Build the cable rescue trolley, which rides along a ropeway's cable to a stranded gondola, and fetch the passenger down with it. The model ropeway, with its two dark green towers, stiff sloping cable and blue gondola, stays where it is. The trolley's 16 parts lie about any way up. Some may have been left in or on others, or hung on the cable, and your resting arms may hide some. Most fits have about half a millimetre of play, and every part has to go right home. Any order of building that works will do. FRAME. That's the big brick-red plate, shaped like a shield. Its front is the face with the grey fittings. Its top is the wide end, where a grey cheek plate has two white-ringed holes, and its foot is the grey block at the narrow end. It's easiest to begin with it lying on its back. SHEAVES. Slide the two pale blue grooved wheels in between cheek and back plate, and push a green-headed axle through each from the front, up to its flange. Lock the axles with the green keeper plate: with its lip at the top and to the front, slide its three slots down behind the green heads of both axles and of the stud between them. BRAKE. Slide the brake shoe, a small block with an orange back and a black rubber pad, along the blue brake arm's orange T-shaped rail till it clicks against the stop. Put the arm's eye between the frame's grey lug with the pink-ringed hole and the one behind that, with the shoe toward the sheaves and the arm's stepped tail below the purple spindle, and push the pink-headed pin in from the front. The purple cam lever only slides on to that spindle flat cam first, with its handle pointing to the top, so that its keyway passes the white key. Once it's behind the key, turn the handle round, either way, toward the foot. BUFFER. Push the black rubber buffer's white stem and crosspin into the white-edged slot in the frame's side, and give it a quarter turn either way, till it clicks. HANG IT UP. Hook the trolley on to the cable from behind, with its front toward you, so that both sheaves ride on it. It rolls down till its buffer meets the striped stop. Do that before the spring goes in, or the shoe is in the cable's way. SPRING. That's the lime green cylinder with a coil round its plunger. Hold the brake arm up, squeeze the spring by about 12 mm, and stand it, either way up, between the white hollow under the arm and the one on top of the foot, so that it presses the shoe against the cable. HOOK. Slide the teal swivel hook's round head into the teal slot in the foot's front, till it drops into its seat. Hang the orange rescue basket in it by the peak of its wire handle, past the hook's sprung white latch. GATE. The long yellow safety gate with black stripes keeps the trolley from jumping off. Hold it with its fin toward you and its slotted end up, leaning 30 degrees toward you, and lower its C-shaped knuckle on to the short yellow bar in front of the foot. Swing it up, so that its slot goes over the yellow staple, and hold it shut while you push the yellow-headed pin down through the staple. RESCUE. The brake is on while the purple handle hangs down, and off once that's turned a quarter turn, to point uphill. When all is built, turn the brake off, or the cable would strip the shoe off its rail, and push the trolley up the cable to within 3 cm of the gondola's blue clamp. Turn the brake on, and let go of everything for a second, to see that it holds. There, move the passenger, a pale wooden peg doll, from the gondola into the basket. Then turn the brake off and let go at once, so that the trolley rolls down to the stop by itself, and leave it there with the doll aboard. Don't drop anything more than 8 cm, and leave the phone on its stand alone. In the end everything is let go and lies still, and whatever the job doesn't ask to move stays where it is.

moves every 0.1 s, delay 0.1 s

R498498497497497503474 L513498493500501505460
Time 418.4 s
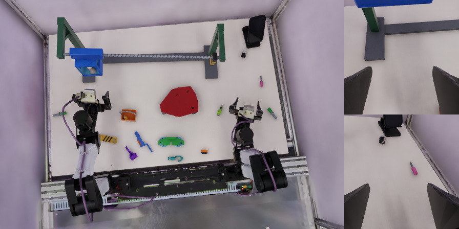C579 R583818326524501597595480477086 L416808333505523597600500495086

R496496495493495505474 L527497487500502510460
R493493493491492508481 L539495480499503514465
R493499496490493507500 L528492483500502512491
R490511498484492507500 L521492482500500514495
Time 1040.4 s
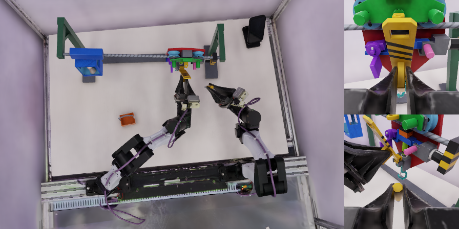C579 R534780331424473560562499579012 L509778342503460592599515504010

L499506500
L499506500
L500506500
L500506500
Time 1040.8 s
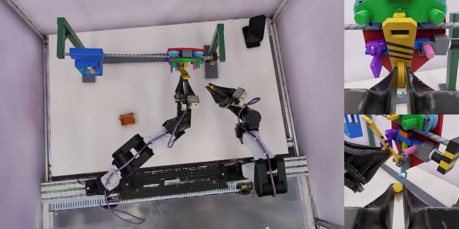C579 R534780331424473560562499579012 L508778342503460592599515504010

L500505501
L500505501
L501505501
L501505501
L501505501
L501505501
L501504501
L501504501
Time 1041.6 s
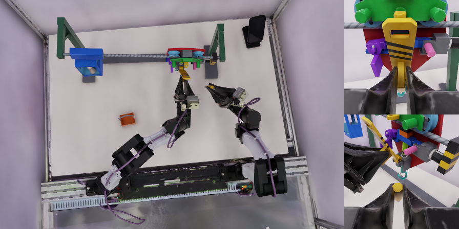C579 R534780331424473560562499579012 L508780342503461592599516504010

L501497500
L501493500
L501494500
L501494500
L501494500
L501494500
L501494500
L501494500
L501494500
L501494500
L501494500
L502494499502501499514
L501495499
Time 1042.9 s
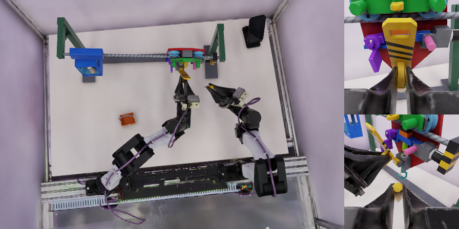C579 R534780331424473560562499579012 L508781342503463593598518504010

L501495499
L499497499501500499492
L498498499500499499491
L498498499500499499493
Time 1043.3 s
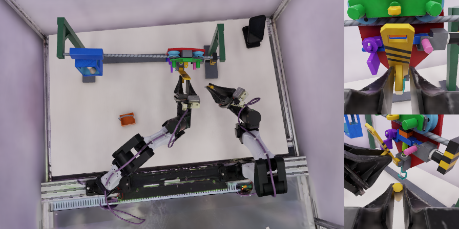C579 R534780331424473560562499579012 L509780342504462592598517503018

L498499499
L497499500
L497499500
L497498502
L497497504499499498500
L497497506
L496497509498498498500
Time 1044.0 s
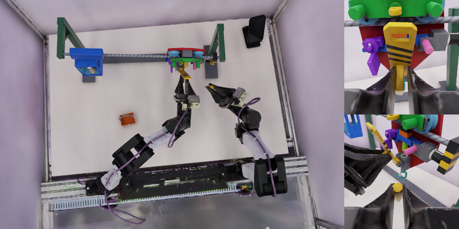C579 R534780331424473560562499579012 L509780342504461592599516503014

L496498510498498499500
L495500511497498499500
L495502512496498500500
L495504512496498500500
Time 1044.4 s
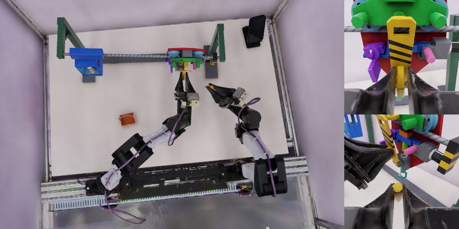C579 R534780331424473560562499579012 L509778344502461592599513503014

L496504512496498500500
L496504512496498500500
L496505509496498501500
L497507507496498502500
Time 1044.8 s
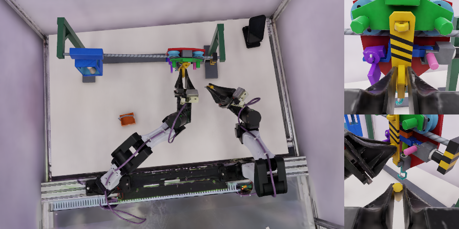C579 R534780331424473560562499579012 L508776347501462592599512503014

L497508505496499502500
L497507504497499502500
L497507504497499502500
L496506503497498502500
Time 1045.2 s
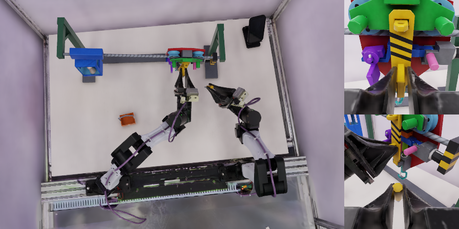C579 R534780331424473560562499579012 L508777347502463593599512503014

L496505503498498502500
L496504503
L496502502
L497502501
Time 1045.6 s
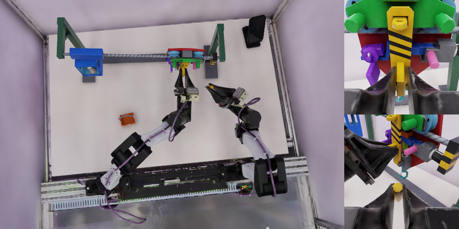C579 R534780331424473560562499579012 L508778348502464593599513504014

L498501501
L498501500
hold
hold
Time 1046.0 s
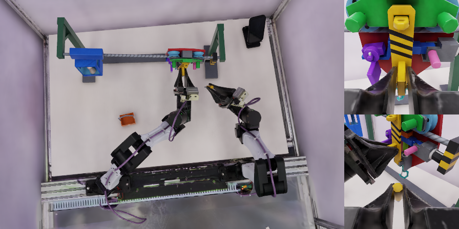C579 R534780331424473560562499579012 L508778348501464593599513504014

L499500500500500500495
L499500500500500500495
L499500500500500500494
L499500500500500500495
L499500500500500500495
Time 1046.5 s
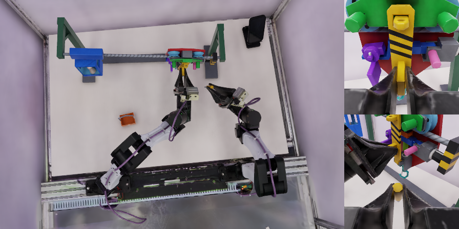C579 R534780331424473560562499579012 L508778348501465594599514504010

L499500500500500500495
L499500500500500500505
hold
hold
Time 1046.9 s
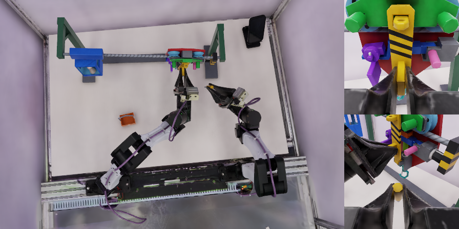C579 R534780331424473560562499579012 L508778348501465594599514504010

hold
R497478496499496497490
R493456493499493495490
R489435489500489493490
R487428486500488491490
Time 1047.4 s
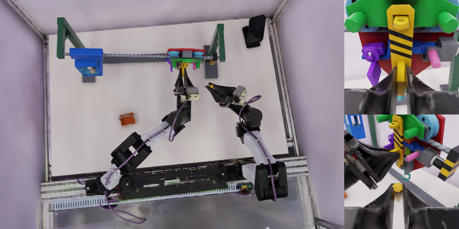C579 R533772330422474557559498580012 L508778348501465594599514504010

R485446491494487489490
R484462498489486487490
R479479513488483486490
R475489525488481484490
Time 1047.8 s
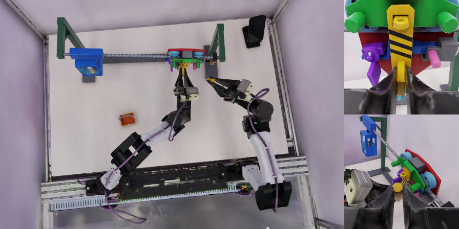C579 R529743328413478545548487587012 L508778348501464593599514504010

R473503534489481484490
R475510532490483486490
R480513521492486489490
R481509509495489492490
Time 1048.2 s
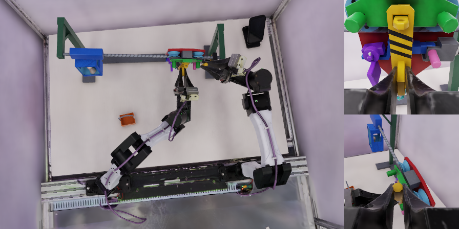C579 R522742340406491534535490593012 L508778348501464593599514504010

R480507502498492495490
R485506498499495497490
R486505499499497498490
R488503503
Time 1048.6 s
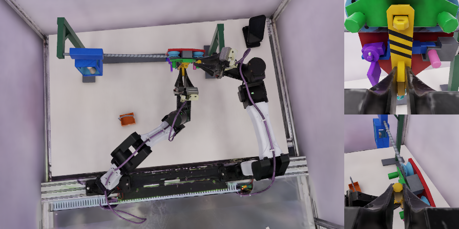C579 R517744341404496527528491596012 L508778348501464593599514504010

R487502504
R490502505
R492502506
R492501506
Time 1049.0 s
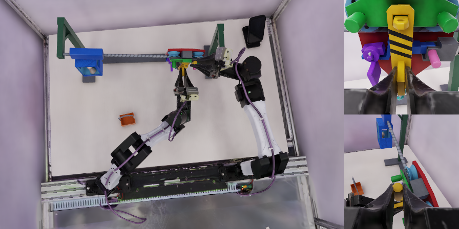C579 R514744342403497526526491596012 L508778348501464593599514504010

R490500506
R489501506
R492501506
R495500506
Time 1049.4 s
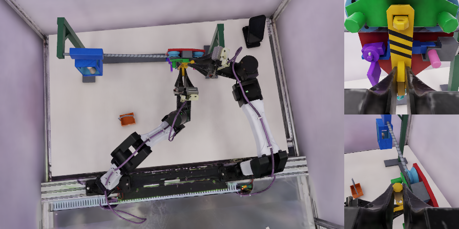C579 R511745342403497525526491596012 L508778348501464593599514504010

R498500505
R498499504
R498499503
R498499503
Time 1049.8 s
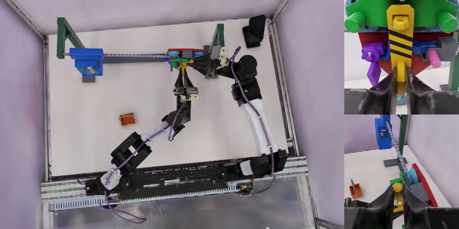C579 R511745343404497526526492596012 L508778348501464593599514504010

R498500502
R499501502
hold
hold
